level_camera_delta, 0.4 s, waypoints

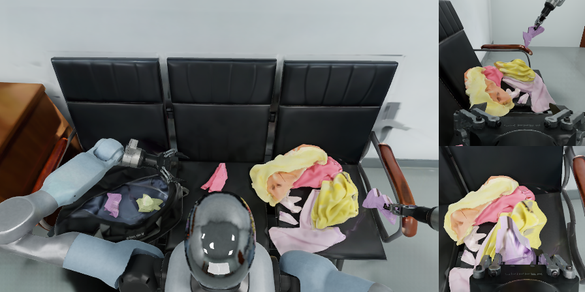R 601 888 355, -18 82 55, 98 21 0, 42. L -127 873 498, 92 39 -3, -3 0 -100, 103. Camera 1231, -1 82 57, 100 1 0

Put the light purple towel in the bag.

R504491502500498498458 L508498499500501498501
